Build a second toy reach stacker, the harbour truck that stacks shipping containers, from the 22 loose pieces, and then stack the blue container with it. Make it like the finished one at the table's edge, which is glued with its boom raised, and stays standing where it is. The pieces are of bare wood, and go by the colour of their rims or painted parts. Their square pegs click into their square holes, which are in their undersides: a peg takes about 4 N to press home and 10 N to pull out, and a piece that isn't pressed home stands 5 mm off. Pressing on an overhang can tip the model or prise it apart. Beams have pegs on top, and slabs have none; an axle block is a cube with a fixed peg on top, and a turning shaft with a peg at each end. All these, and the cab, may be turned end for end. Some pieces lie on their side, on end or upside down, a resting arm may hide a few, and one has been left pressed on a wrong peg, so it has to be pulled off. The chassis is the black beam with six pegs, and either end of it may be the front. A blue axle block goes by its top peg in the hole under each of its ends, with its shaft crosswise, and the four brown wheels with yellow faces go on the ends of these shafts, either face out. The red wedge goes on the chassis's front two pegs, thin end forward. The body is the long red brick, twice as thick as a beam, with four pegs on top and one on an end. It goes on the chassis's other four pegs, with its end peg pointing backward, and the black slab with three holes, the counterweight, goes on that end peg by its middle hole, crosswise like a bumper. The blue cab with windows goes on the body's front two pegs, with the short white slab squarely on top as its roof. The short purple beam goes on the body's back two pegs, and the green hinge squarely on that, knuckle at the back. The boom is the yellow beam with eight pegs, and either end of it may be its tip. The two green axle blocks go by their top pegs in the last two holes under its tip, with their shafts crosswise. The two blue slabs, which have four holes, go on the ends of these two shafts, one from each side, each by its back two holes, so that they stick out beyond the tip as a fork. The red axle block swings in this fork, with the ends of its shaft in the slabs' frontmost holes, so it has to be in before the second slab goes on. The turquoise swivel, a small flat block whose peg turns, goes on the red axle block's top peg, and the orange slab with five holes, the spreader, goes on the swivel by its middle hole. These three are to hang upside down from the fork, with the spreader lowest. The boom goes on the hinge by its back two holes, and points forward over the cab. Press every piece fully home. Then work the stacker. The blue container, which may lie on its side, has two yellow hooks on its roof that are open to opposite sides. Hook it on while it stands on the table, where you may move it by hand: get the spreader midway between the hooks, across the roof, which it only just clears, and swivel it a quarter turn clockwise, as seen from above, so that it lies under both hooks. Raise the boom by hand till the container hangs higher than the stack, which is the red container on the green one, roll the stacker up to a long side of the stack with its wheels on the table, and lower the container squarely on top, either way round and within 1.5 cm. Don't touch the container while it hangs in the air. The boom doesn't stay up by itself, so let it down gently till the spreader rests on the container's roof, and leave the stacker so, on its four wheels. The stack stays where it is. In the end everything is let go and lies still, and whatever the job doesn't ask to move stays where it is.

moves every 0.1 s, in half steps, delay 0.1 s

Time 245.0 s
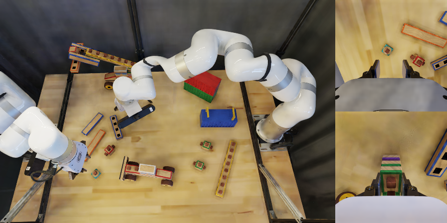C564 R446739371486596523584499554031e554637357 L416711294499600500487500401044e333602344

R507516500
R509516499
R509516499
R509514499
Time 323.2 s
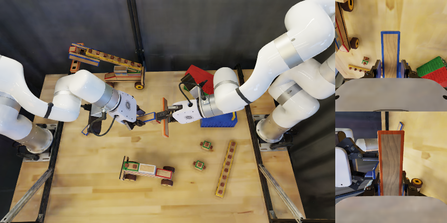C564 R489693334410543495457410499031e618600351 L472694334547588501506498400039e345598329

L480510498500500500481
L492504498500500500481
L499500498500500500487
L500500500500500500490
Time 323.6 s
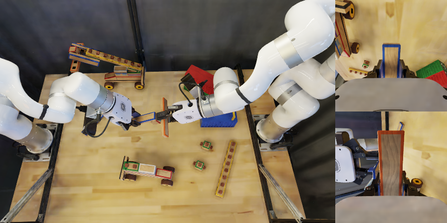C564 R489693334410543495457410499031e618600351 L467696334547588501506498400031e342599329

L500502500500500500490
L500502500500500500490
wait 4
R500500500500500500514
R499500498500500500514
R500500500500500500511
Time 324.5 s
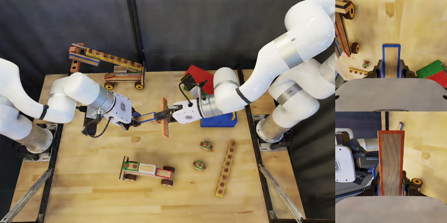C564 R489693334410543495457410499037e618600351 L467697334547588501506498400031e342599329

R498500501
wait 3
R501500502
hold
R517492501
R533484501
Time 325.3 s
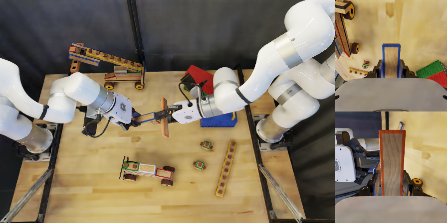C564 R489693334410543495457410498044e619601351 L467697334547588501506498400031e342599329

R558470500
R577462501
R562466498
R544474495
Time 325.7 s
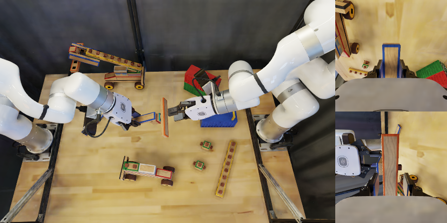C564 R501688336410543495457410499044e634603356 L467697334547588501506498400031e342599329

R521486497
R505494497
hold
hold
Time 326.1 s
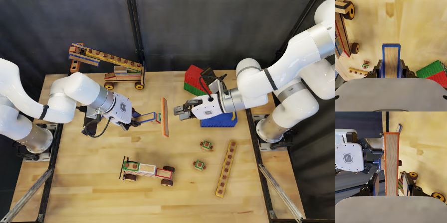C564 R505685335410543495457410499044e641606357 L467697334547588501506498400031e342599329

hold
Re502500499
R499498498e501500497
R498496497500502500500e501500497
R496494493500504500500e500500496
R494494490499504503500e499498494
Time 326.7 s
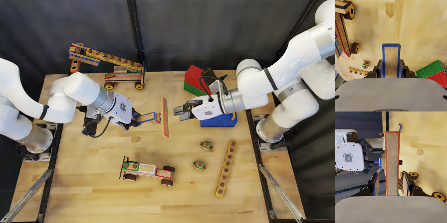C564 R505685335410543495457410499044e641606357 L467697334547588501506498400031e342599329

R495492487499504503500e498498492
R496494486500504500500e498498492
R494492485500506500500e497498490
R493492484497506499500e497496490
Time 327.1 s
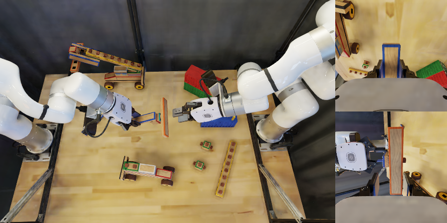C564 R504683332409542499458409502044e641605355 L467697334547588501506498400031e342599329

R494492482497506499500e496496489
R493492484500508500500e496496489
R493492481500508500500e496496489
R495494480499508498500e495496487
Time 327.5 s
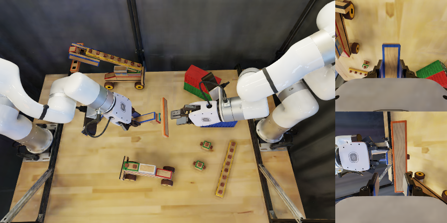C564 R503681329409542504458409506044e640605353 L467697334547588501506498400031e342599329

R495496480500510496500e495496487
R496498481500510496500e494496485
R498500480500510496500e495496484
R500504481500510493500e494496485
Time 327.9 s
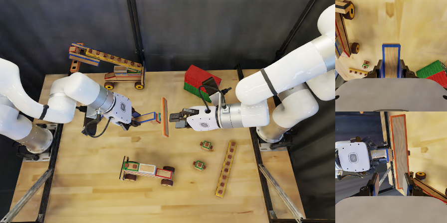C564 R502680325411545511456411510044e639604350 L467697334547588501506498400031e342599329

R504506479499510491500e494496485
R505510481498510489500e494496485
R508512479498510489500e494496485
R511516479499510487500e494496485
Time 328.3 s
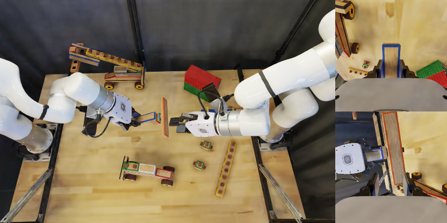C564 R503682322416551518451414516044e638603347 L467697334547588501506498400031e342599329

R514520477500508484500e493496484
R517524478498510485500e493496484
R521528476497510483500e493498484
R524530474498506480500e494498485
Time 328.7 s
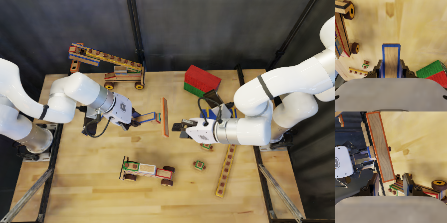C564 R506687318425562524442421522044e637603344 L467697334547588501506498400031e342599329

R529532474498506480500e494498485
R532534472497506479500e494498485
R535536470496504477500e492498486
R537538469496504477500e492498486
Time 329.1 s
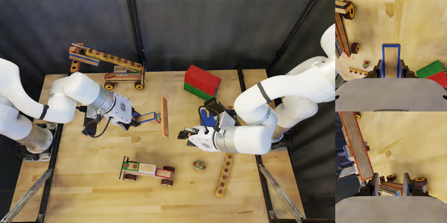C564 R512693314436572526433431527044e636602341 L467697334547588501506498400031e342599329

R541540467495504475500e492498486
R544538465493502476500e495498487
R546536463491500477500e496500489
R547536462493500476500e496500489
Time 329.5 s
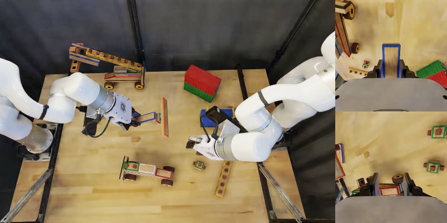C564 R522702306454586523421448533044e635602338 L467697334547588501506498400031e342599329

R550536463493500476500e493500488
R550534459491498477500e495500491
R549532461489498478500e495500491
R548528460490498480500e495500491
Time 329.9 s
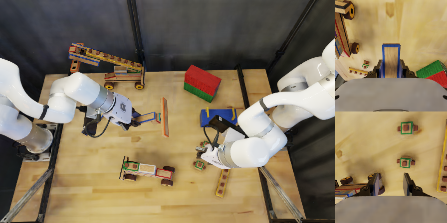C564 R533710298470594516413466536044e634602336 L467697334547588501506498400031e342599329

R547526462490498480500e495500491
R545524462489496481500e496500493
R542520466491498485500e496500493
R541518467491498485500e496500493
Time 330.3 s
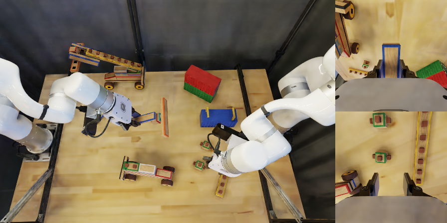C564 R543715290484598508409482537044e633602335 L467697334547588501506498400031e342599329

R537516469492498486500e496500493
R533512473493498488500e497500495
R530510475493496488500e498500497
R523508480495498491500e498500497
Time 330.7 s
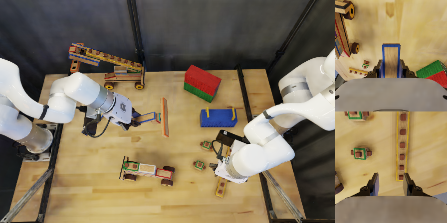C564 R551718284495600501407495536044e633602334 L467697334547588501506498400031e342599329

R519506482494500494500e499500498
R513504487e499500498
R507502496499500498500e499500498
R502502496e499500498
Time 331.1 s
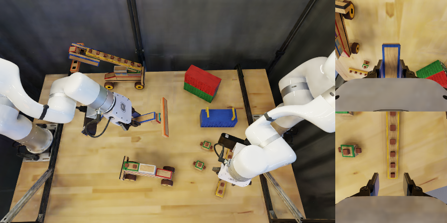C564 R555719281499600498407499536044e632602333 L467697334547588501506498400031e342599329

hold
hold
hold
hold
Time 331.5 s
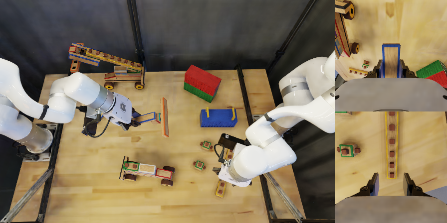C564 R555719281499600498407500536044e632602333 L467697334547588501506498400031e342599329

R502522503502500499506 L500498496492490495490
R503544505503498498506 L498494492487478489490
R511576510504498495500 L495494487473460481490
R512596509504498495500 L493492481460444475490
R520576509503498493500 L488494477452442475490
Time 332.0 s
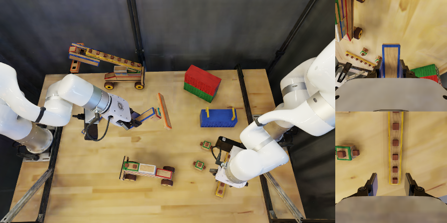C564 R553727281497600499407498536049e624601332 L468694333555583500525483405031e339599329

R519544500500498493500 L487494475450444474490
R506518499 L488496479445448474490
R504506500 L490496480442450474490
L488500495436450478490
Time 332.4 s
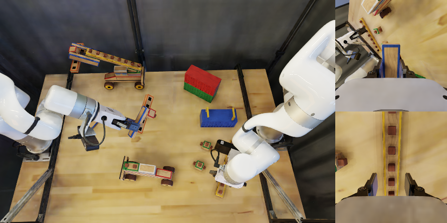C564 R556738282501600501406501535049e610601332 L467690325575566496553436444031e338599334

L489500493436454478490
L489502502434456479490
L489504493435464481490
L490510506453474488490
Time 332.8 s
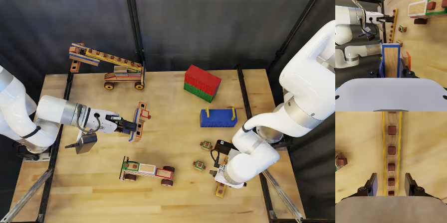C564 R556738282501600501406501534049e610601332 L466686321588546493547412504031e346600342

L494510506473484493490
L497508507487490498490
L498508504
hold
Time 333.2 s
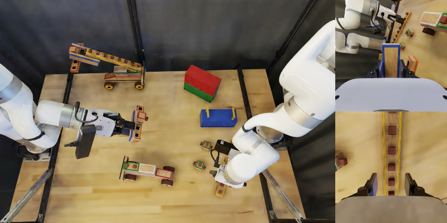C564 R556738282501600501406501535049e610601332 L465687321591541495541412526031e353599338

hold
hold
hold
hold
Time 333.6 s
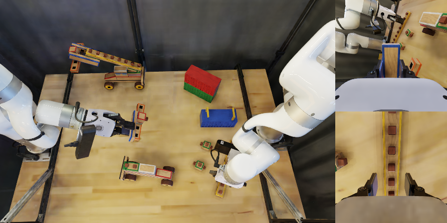C564 R556738282501600501406501535049e610601332 L465687321591541495541412526031e353599338

hold
R500512500
R500524500498502501500
R506530499
R505532501
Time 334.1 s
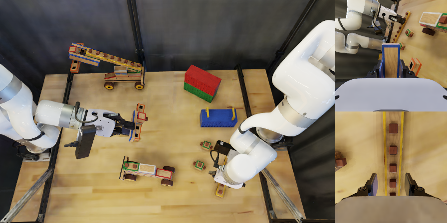C564 R555741282499600500406499535049e605601333 L465687321591541495541412526031e353599338

R503524501
R503514501
R500506500500500500471
R500502500500500500471
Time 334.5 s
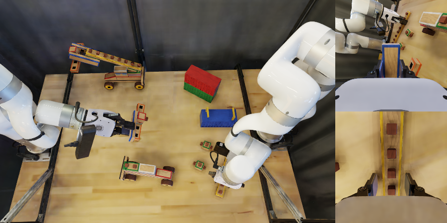C564 R556745282500600500406500535045e598602335 L465687321591541495541412526031e353599338

R500500500500500500480
R500500500500500500489
R499500498500500500489
R499500498500500500489
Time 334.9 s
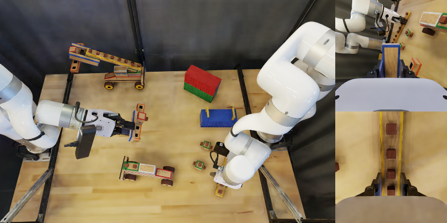C564 R556745282500600500406500535031e598602335 L465687321591541495541412526031e353599338

hold
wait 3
R500490500
R500482500
R497456499501486502490
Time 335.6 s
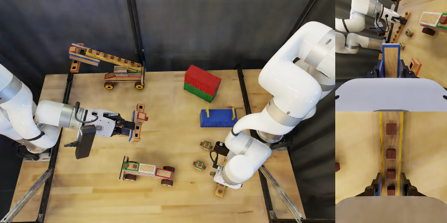C564 R556744282501600500407501536031e601602334 L465687321591541495541412526031e353599338

R496436500501472502490
R482434497500442504490
R473438502500418504490
R470442504498414504490
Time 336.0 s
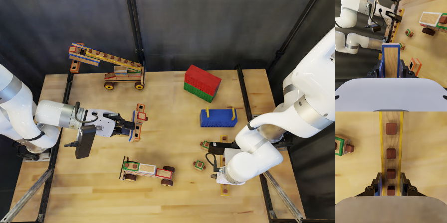C564 R555733283502600501400502500031e617600331 L465687321591541495541412526031e353599338

R470444504498410504490
R471446506498412501490
R473444505498410501490
R468450505498410501490
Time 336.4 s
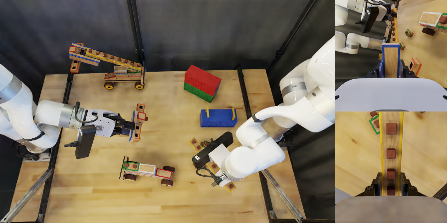C564 R551722284502600501426502432031e624601333 L465687321591541495541412526031e353599338

R462458506498410501490
R454476509498410501490
R449490512498410501490
R452504512499412498490
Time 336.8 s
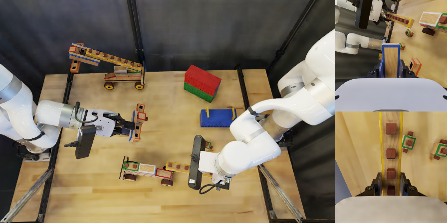C564 R543715286500600501493501400031e622600335 L465687321591541495541412526031e353599338

R451512511499412498490
R457526509499410498490
R461536509499408498490
R468544509501416497490
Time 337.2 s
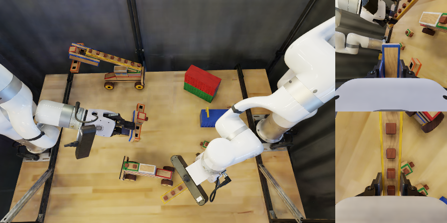C564 R533717288500600501554501416031e613600335 L465687321591541495541412526031e353599338

R473548509501424497490
R484556505499454498490
R493560504499482498490
R502546503501490497490
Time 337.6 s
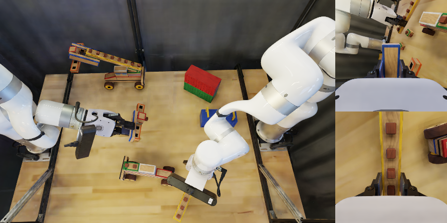C564 R527727289499600501590501457031e601602335 L465687321591541495541412526031e353599338

R504528502
R502510499
R503504501
hold
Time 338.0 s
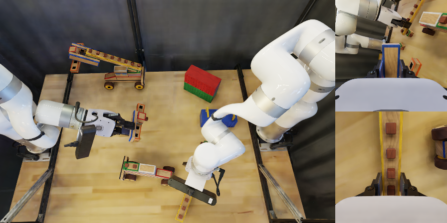C564 R527734289500600501592500461031e595603335 L465687321591541495541412526031e353599338

hold
R500502500
R500504500
R500506500
R500506500
R500508500
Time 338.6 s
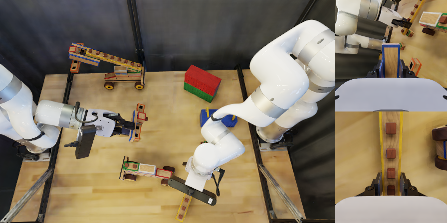C564 R527734289500600501592500461031e595603335 L465687321591541495541412526031e353599338

R503508501
R503506501
hold
hold
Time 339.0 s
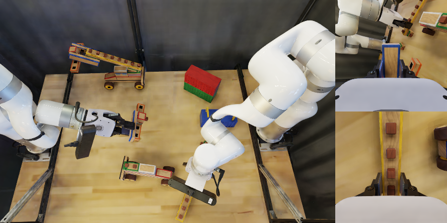C564 R528736289500600501592500461031e594603334 L465687321591541495541412526031e353599338

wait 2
R500504500
R500508500
R501510502
R501510502
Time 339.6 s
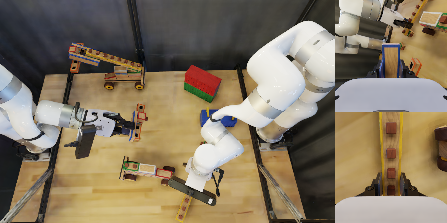C564 R527737289500600501592500461031e593604334 L465687321591541495541412526031e353599338

R503508501
R503504501
R503504501
hold
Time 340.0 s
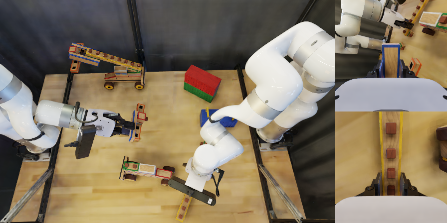C564 R528738289500600501592500461031e592604334 L465687321591541495541412526031e353599338

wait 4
R501500502
R501498502
R501478502
R500458500
R503442517
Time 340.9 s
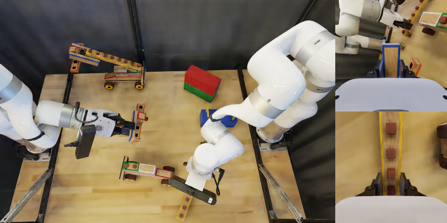C564 R528735290501600501592499460031e595603335 L465687321591541495541412526031e353599338

R510438536
R525454574
R538470599499498503490
R547482614
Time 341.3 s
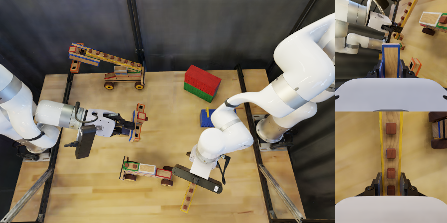C564 R532725301501600500593499462031e611600336 L465687321591541495541412526031e353599338

R545482611500500500490
R532504581
R517524553
R512546521500500500490
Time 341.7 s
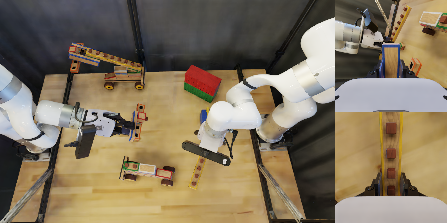C564 R539724320500600500593500463031e625600338 L465687321591541495541412526031e353599338

R503556498
R508544493
R507526496
R501510497
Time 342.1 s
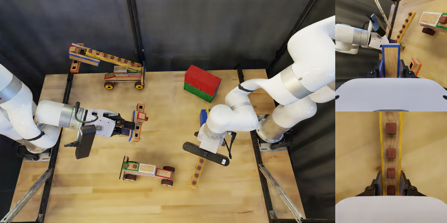C564 R540733321500600500593500463031e619600338 L465687321591541495541412526031e353599338

R502504499
hold
hold
R498502497
R496504493
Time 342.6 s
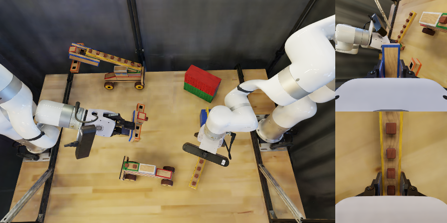C564 R540734320500600500593500463031e617600338 L465687321591541495541412526031e353599338

R500502496
hold
R500502500
R500504500
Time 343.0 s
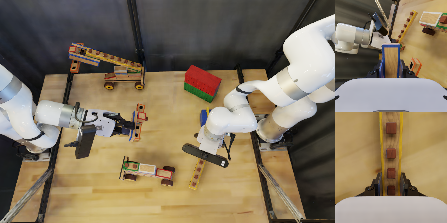C564 R540734320500600500593500463031e616600338 L465687321591541495541412526031e353599338

R502506499
R502508499
R503506501
hold
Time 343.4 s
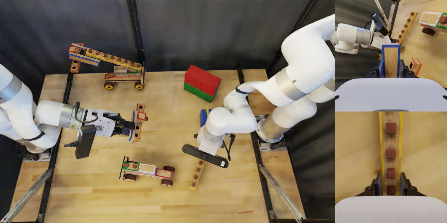C564 R540735319500600500593500463031e615600338 L465687321591541495541412526031e353599338

hold
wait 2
R498504501
R498510501
R502512499
